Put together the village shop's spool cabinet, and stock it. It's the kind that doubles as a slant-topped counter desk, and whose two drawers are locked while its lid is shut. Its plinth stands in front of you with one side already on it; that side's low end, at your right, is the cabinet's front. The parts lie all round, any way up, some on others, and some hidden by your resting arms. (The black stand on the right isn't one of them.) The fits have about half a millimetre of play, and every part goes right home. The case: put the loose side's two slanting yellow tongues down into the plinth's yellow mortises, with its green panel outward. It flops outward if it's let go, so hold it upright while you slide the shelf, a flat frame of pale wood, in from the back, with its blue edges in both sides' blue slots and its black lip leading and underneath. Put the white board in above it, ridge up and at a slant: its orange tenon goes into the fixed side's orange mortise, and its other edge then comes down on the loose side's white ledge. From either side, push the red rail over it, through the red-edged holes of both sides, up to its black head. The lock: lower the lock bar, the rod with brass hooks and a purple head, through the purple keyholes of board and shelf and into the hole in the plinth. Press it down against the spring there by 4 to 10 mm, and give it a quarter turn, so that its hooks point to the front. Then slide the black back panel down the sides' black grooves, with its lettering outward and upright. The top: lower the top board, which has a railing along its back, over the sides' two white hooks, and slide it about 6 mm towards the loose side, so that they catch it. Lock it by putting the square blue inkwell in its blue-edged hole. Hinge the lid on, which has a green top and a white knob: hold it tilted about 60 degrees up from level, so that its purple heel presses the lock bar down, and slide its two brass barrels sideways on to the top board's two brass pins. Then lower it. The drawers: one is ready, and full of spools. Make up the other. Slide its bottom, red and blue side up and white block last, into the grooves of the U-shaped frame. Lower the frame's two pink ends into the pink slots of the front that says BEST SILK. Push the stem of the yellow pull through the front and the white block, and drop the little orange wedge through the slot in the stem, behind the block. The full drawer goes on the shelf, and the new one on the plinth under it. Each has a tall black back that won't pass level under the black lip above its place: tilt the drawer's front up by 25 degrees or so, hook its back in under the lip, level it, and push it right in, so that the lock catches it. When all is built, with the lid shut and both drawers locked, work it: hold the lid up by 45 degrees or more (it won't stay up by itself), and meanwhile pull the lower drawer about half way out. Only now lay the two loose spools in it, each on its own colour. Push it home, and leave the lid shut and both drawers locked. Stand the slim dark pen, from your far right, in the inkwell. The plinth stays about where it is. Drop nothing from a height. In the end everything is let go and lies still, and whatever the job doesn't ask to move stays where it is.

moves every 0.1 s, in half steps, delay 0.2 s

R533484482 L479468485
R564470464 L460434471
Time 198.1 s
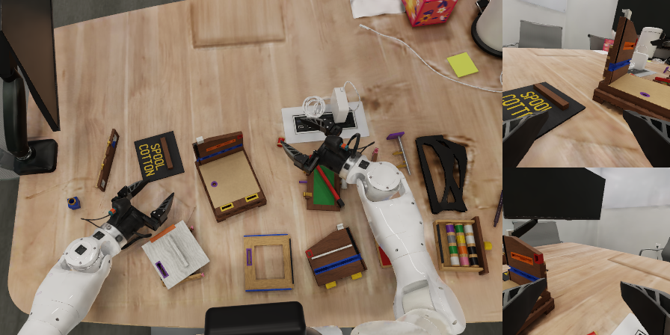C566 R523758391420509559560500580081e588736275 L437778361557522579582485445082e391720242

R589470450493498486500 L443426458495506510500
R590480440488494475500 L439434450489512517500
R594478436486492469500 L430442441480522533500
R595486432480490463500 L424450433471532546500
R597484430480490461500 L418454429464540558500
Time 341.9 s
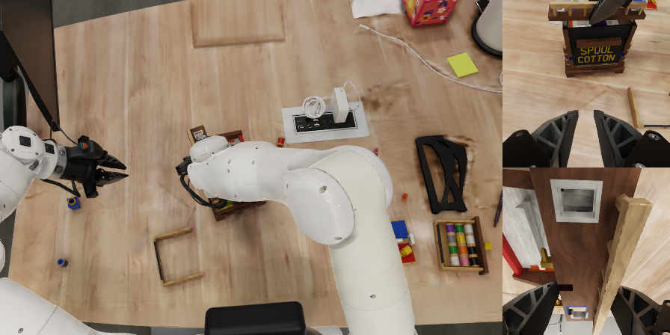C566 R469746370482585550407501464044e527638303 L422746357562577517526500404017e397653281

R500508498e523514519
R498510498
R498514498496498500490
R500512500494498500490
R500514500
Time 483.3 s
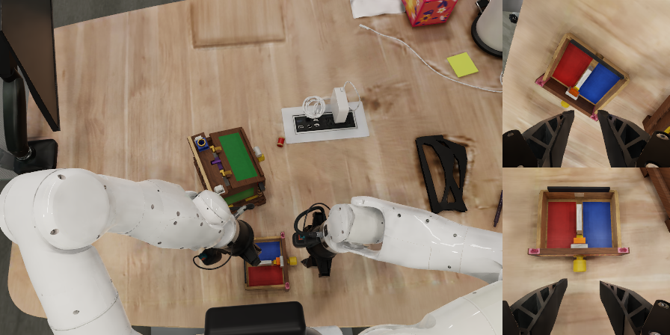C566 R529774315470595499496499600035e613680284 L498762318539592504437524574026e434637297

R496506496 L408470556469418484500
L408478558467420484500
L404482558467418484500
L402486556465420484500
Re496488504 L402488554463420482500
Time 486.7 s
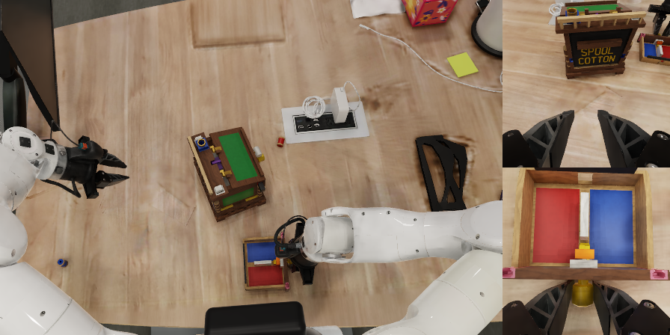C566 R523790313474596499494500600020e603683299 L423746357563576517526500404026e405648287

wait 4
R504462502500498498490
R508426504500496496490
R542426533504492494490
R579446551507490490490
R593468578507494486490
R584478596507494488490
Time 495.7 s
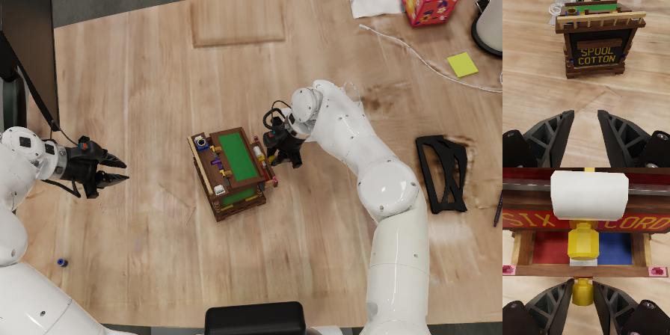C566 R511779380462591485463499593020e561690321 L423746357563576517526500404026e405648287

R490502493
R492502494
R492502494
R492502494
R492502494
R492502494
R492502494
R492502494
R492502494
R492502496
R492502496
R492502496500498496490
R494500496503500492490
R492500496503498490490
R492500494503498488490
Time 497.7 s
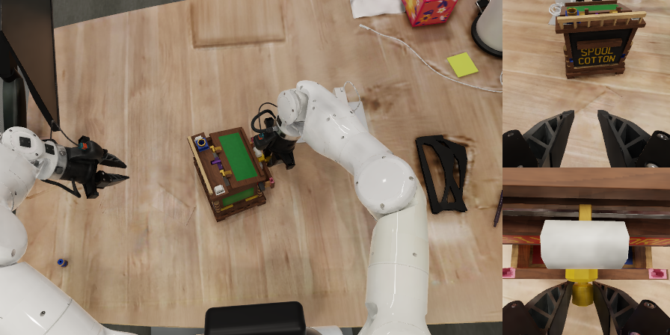C566 R508778379471595488463500593020e560687321 L423746357563576517526500404026e405648287

R483502491
R481502491
R479502489
R479502489
R475502488
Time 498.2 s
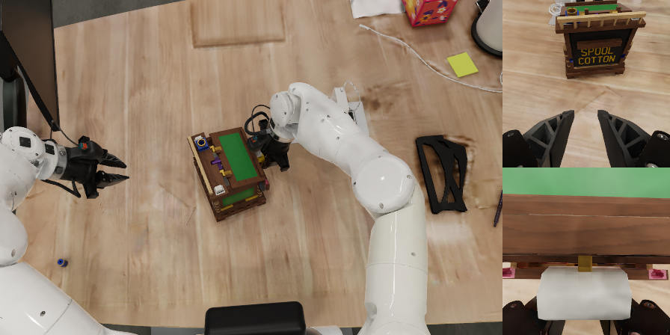C566 R505778378472595489463500593020e559686321 L423746357563576517526500404026e405648287

R483502491
R485500491
R485500491
R485502491
R485502491
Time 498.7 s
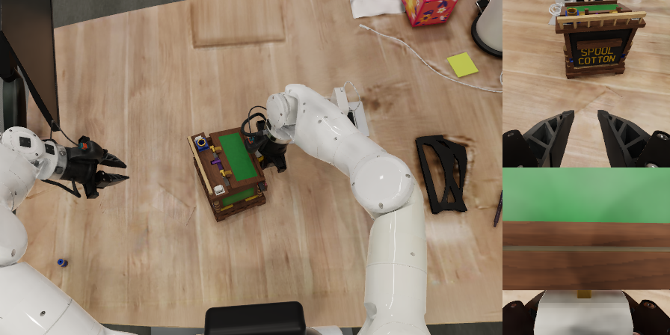C566 R504779377473596489463500593020e558686322 L423746357563576517526500404026e405648287

R485502491
R485502491
R485502491
R485502491
R485502491
R485502491
R485502491
R485502491
R490500495500498500515
R496500498500500500515
R498500498500500500513
R508500503
R500494500495500516500
R492488497488498529500
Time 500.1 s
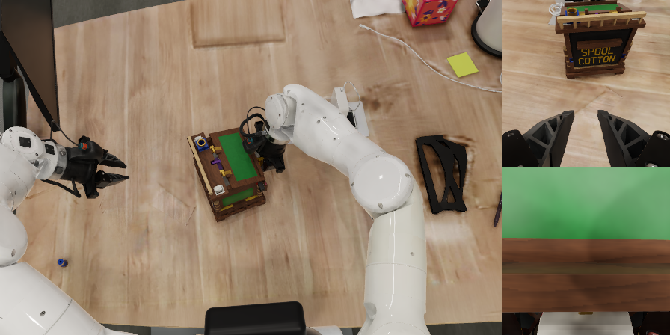C566 R503779377473596489463500593034e558686322 L423746357563576517526500404026e405648287

R496494498491502521500
R490502495495502512500
R485502491
R487502491
R488502493
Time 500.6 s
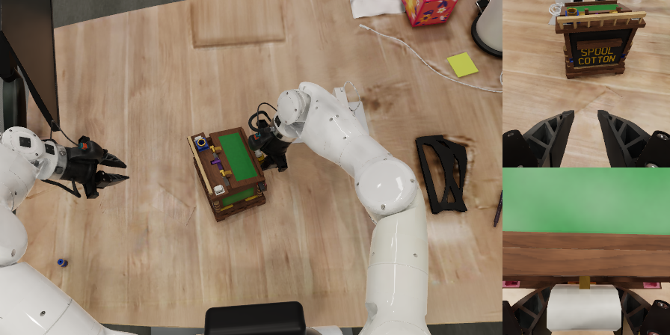C566 R500777376458589484462500593034e560689321 L423746357563576517526500404026e405648287

R494500496
R496500498
R496500498
R496500498
R496500498
R496500498
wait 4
R520502507 L538474508498498504511
R541502517 L575448517497496510511
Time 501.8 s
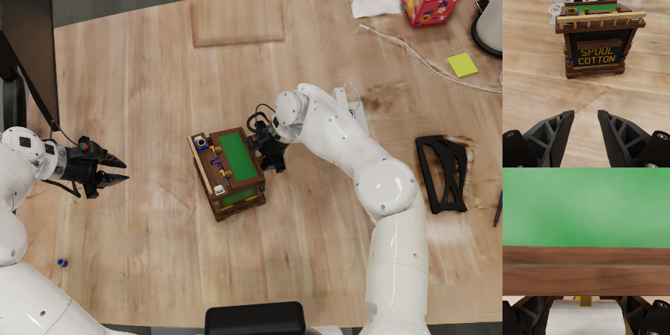C566 R499777375458589483463500593034e561689321 L423746357563576517526500404026e406647287

R549502519509500509500 L607448527499498512507
R547502519521500519500 L616464527499500512500
R534498506530496528500 L619484524497500512500
R522496499534494534500 L619492524497500512500
R519494491534492534500 L617498521495500512500
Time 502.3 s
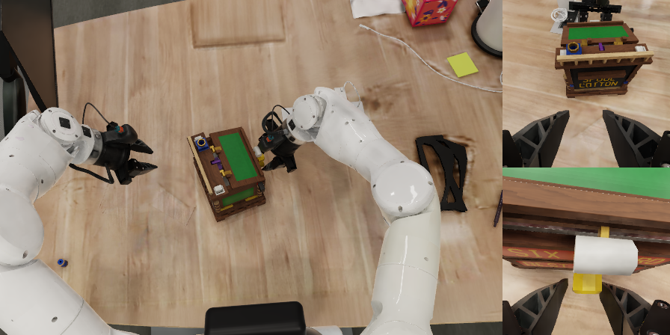C566 R504777378448585491460485591034e569689319 L443738363556581518531500405037e416638288

R520500493534494534500 L619502522495498512500
R517502491534494536500 L619506522497498512500e564498526
R519504491534494534500 L619510520497500512500e564504528
R519506491528496530500 L617514521497498510500
R516506493524496526500 L615522523495498512500
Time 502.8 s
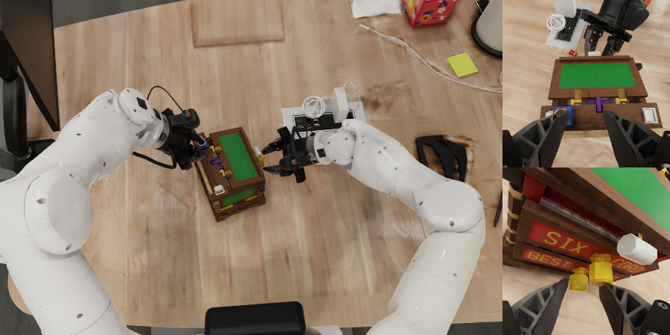C566 R505774377422562511466443575034e587692311 L472737369547586518535500406037e433635294

R516510497513498511500 L597542518495500512500
R518512501 L583558515497500510500
R514506505 L552558507497500508500
R512504505 L534548502
R512504505 L514526501
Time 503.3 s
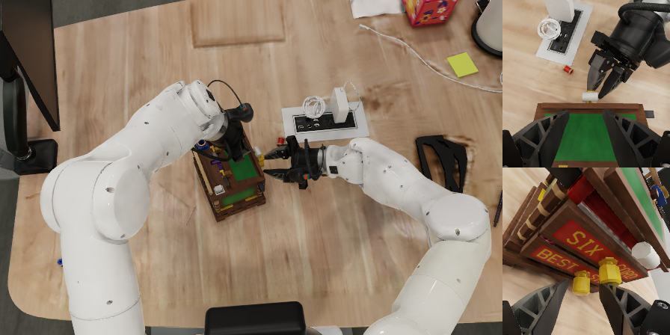C566 R506774375414548516473429565034e591697307 L495745375540590516538500407037e448640302

R512504505 L508510499
R512504505
R512504505
R512504505
R510504505
R506502502
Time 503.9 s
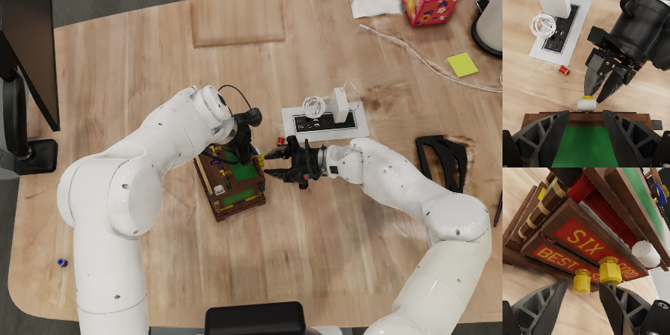C566 R506774376414548516473429565034e591697307 L498749375539591516537500407037e451644305

hold
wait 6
R488508501 L506514502
R478514505 L512528505
R474518504 L516538503
R478516503498500502500 L516538503
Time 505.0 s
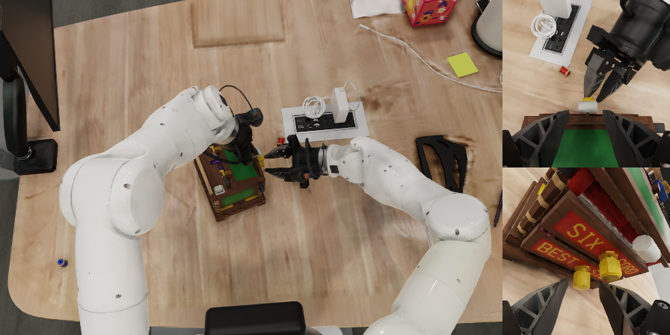C566 R506775377414549517473429565034e590697307 L499751376539591516537501407037e452645305

R486508501 L514532501
R494502502 L512526501
R498498502500500500466 L506516498500500500462
R498498502500500500466 L500508498500500500462
R496498500500500502480 L496504498498500500476
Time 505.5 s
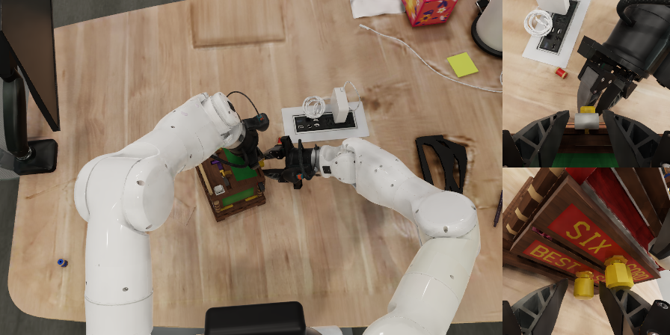C566 R502777377414549516472430565027e587699309 L502758377539591516537501407030e454650308

R498500500500500502481 L496502498498500500477
R498500500500500502481 L496502498500500500477
R498498500500500500481 L496502498
R496498500 L496502498
R496498500 L496504498
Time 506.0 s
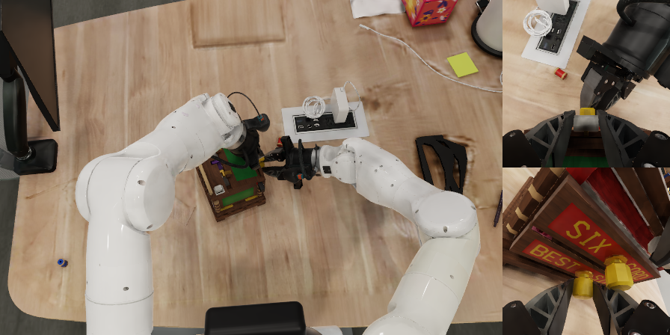C566 R503777377414549516473429565020e587699309 L503758377539590516537501407024e454651308

R498500500 L496504498
L496502498
L496502498
L496502498
L496502498
L496502498
L496502498
L498502498
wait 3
L502476502
R500500500500500498490 L504448504
R500502500502500496490 L500428504
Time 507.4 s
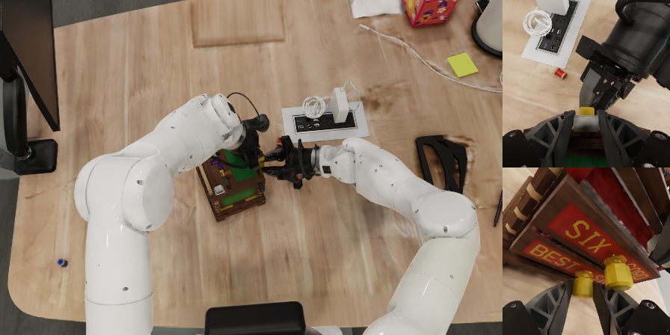C566 R502777377414549517473429565020e587699309 L503758376539590516537500407024e454650308

L494426504
L482428499
L474430496
L464434492
L459438489
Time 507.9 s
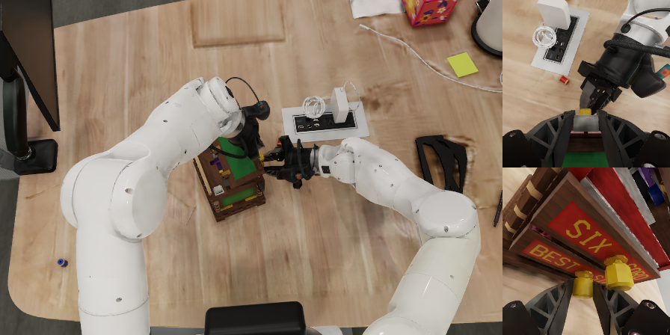C566 R502777377415549517472429565020e587699309 L502742376540590516537500407024e453641303

L457450489
L459462489
L474480494
L486494499
L494500500
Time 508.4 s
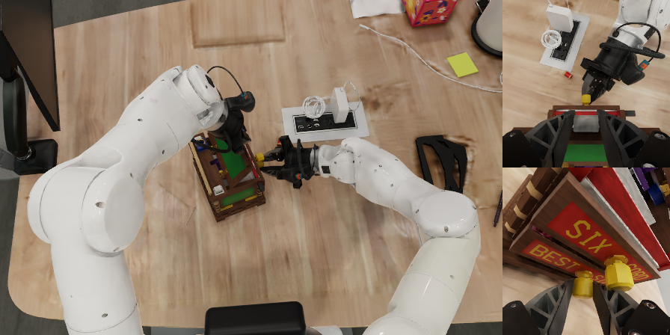C566 R502777377415549517472429565020e587699309 L495730373540590516537500407024e448633297

L496500500
L496500500
L496502500
L496502500
L496502500
L496502500
L496502500
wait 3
R508502501
R514502503
R520502505
R523502510
R518502507
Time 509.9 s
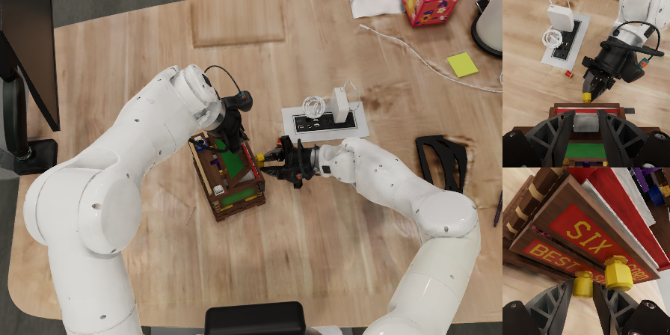C566 R503777377415549517471429565020e587699309 L494729373540590516537501407024e447633296

R510502505
R508502503
R508502503
R508502503
R506502502
R506502502
R506502500
R506502500
R506502500
R504502500
R504502500
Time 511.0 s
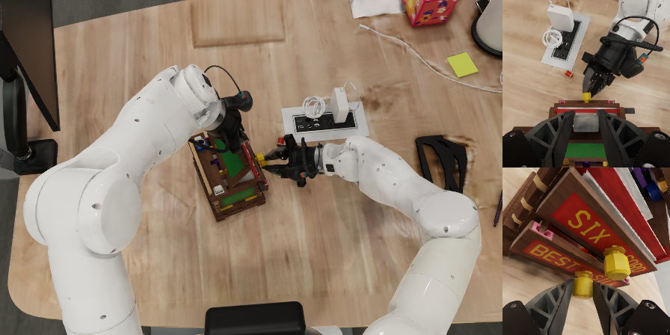C566 R505777378415550517471429565020e587699309 L494729373540590517537501407024e447633296

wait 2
R510502503
R516502507
R523502512
R527502512
R531500512
R533500514498500500490
R529500514
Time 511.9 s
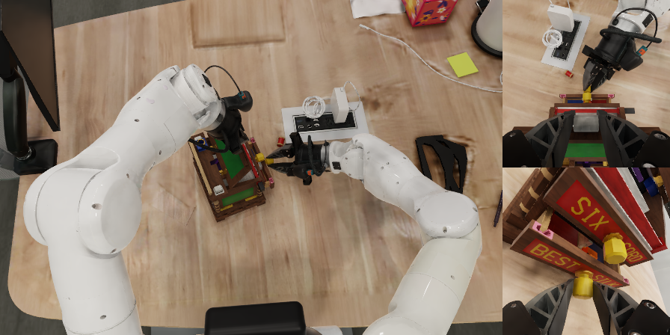C566 R509777380415550517471429564020e588699309 L494729373540590517537501407024e447633296

R525502514500502500490
R510500507
hold
hold
hold
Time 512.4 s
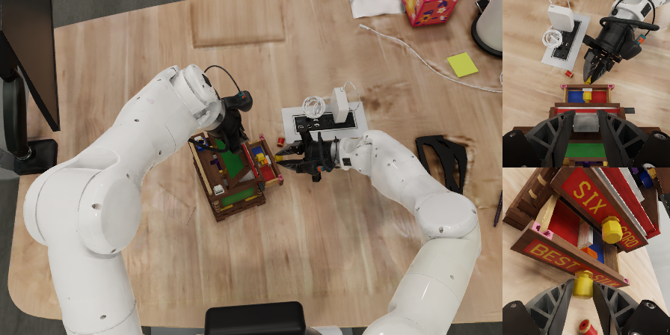C566 R515777382415550516472430565020e587700309 L493729373540590517537501407024e448633296

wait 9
R500500500500500500515 L514518507
R500500500500500500515 L527536514
R500500500500500500512 L535552516
L531556514
R514490497 L523558512
R530482494 L519560509
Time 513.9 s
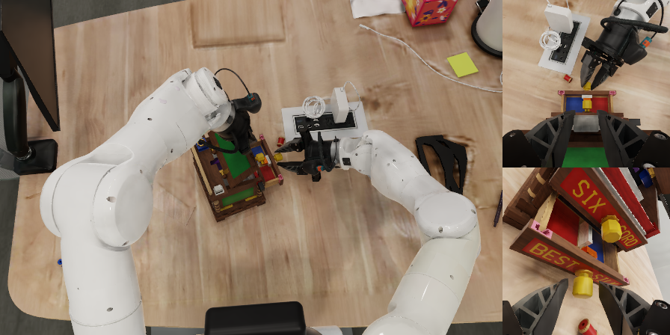C566 R515777382415550517472430565033e587700309 L498734375540590516537500407024e450636299

R539476492 L512564507
R539478492 L508566504
R533482492 L502552502
R526486494 L498538502
R514492495e513504489 L496528502
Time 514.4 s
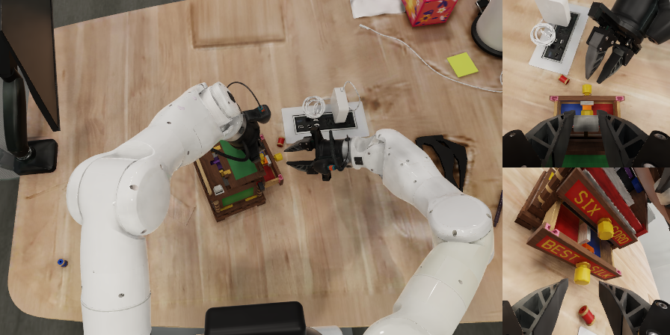C566 R522773381415549517472430565033e592697306 L503750377540590516537501407024e454646306

R506496496e507510490 L494526502
L494522502
R500502496 L494520502
R500502496 L496510502
hold
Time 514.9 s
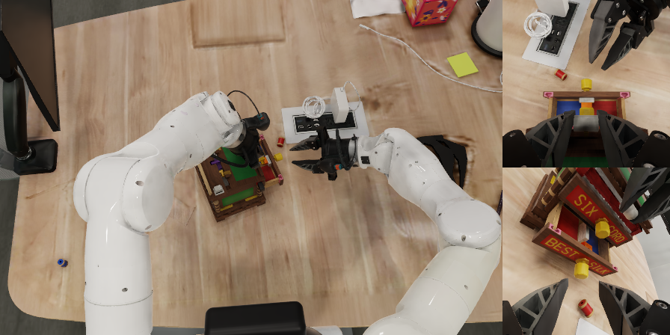C566 R525772381415549517472429565033e595697304 L503757376539590516537500407024e454650308

hold
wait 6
L500498502500498502515
L500498502500498502515
L500498502500500500512
L504502498
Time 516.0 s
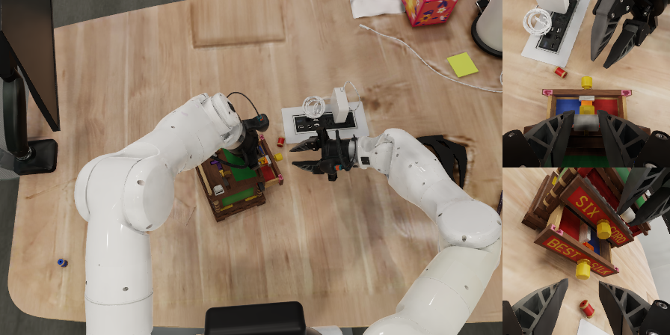C566 R525772380415550517472430565033e595697304 L502758377539591516538501407030e454650308

L504502496
L504502496
L504500496
L494478494
L485456489
L482450493
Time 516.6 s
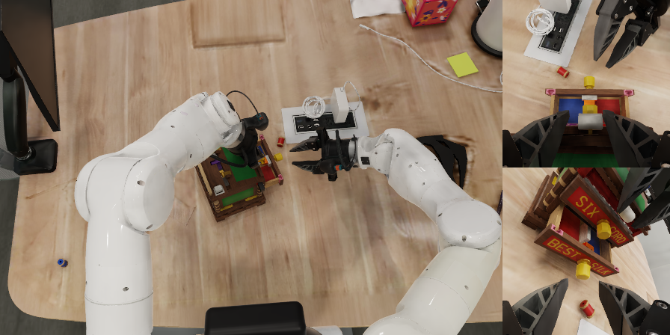C566 R525772380415550517472430565033e595697304 L501757377538591516538501407037e454650308

L488454495
L498472498
L504486500
L508494499
L510496499
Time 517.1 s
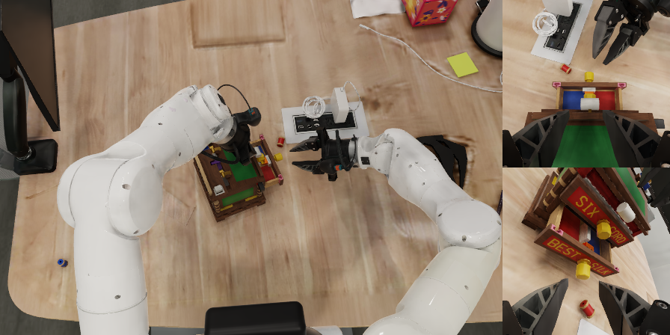C566 R525772380415550517472430565033e595697304 L497749375538591516538501408037e451644304

L510496499
L510496499
L510496499
L510496499
L508496499
L506496498
L504498500
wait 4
R498488504477528509494 L474460492502502496500
R497476508457558515494 L447422485502504494500
R500470502449566517500 L407424486504502492500
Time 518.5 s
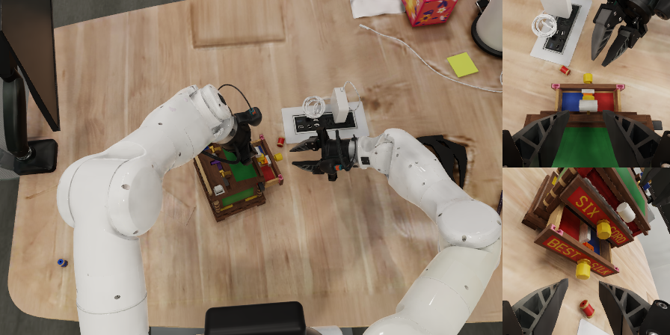C566 R525772380415550517472430565033e595697304 L498749375538591516538500407037e451644304

R498468502449564517500 L391448483505502488500
R493470512453564517500 L381476476503500488500
R491476519453566517500 L379484476505500488500
R488486523451564519500 L379490474503502488500e406502462
R486492527451564519500 L381494474503502488500e408510462
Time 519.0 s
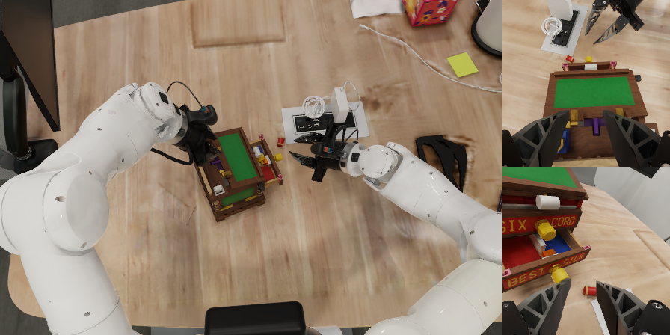C566 R525766385429553545534470589028e604692296 L474736369547587516533500405037e434635295

R485506523451564517500 L381498476505500486500
R483514517451564517500 L381500474503500488500
R487524511451564517500 L381506476503500488500
R490528507451564517500 L381512478505502488500
R492532505451566517500 L395532479503500490500
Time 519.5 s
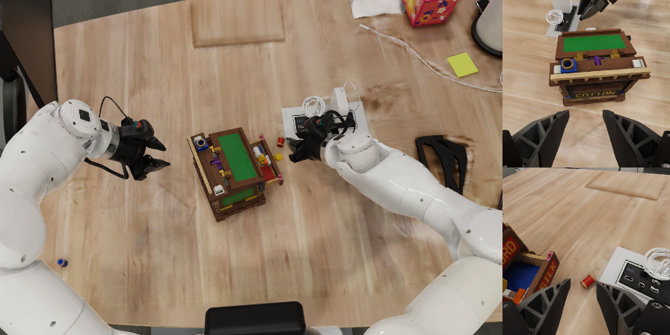C566 R524767391452568555583515554028e601694299 L445736362555582516528500404037e415638287

R492530505451566517500 L411546482503500490500
R490524505461550514500 L439546484501500492500
R492518507471538510500 L457542487
R493520510480526507500 L480524495
R491522511488518503500 L492510497
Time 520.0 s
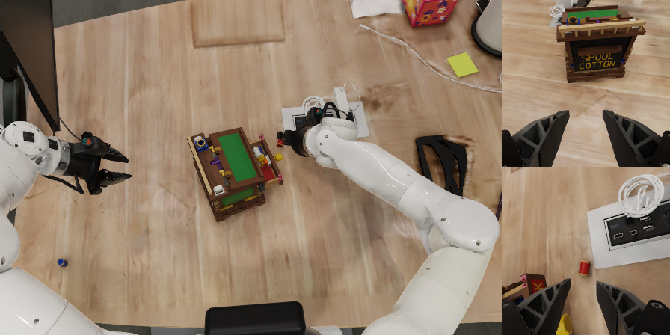C566 R523774392469583546593537497028e592699306 L425743358561577517526500404037e404647285

R496516506494508502500
R496508500
hold
hold
hold
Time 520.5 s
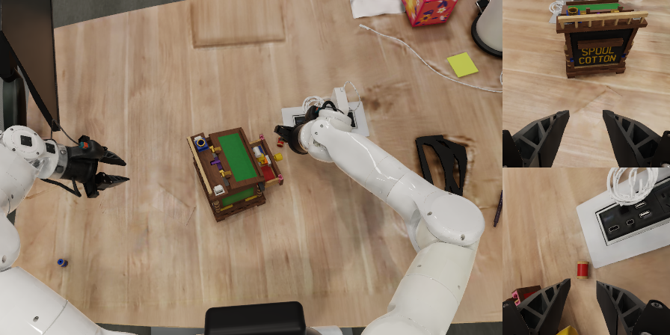C566 R522777394472586542590539481028e587701309 L423746357562577517527500404037e403649285

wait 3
R491522511
R483544521500502498500
R481554519
R483548515
R491536511
R496528508
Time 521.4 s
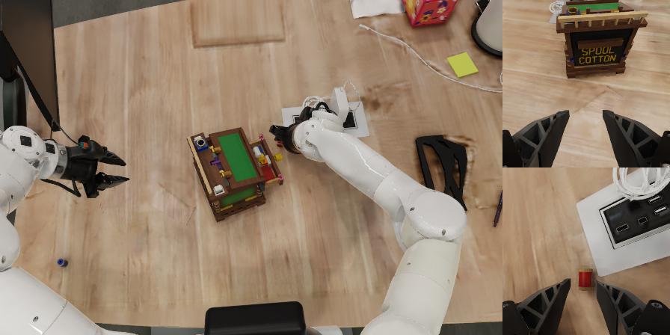C566 R519783397472586542590539480028e581704311 L423746357562577517527500404037e403649285

R500516504498500500472
R502508500498500498472
R502502500500500498485
R502502498500500498485
R502502498500500500485
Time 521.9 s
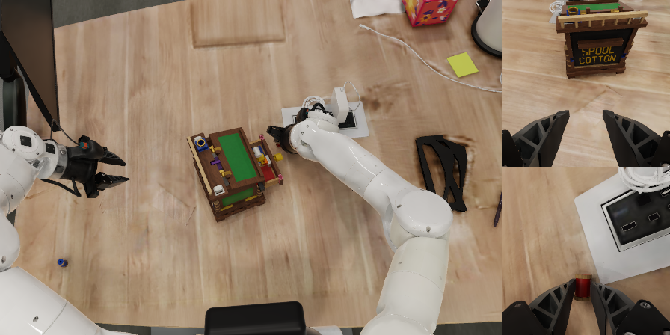C566 R517789399472587541590539479016e577706312 L423746357562577517527500404037e403649285

hold
hold
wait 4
R500470498502486496490
R500440498504472494490
R500416504511448491490
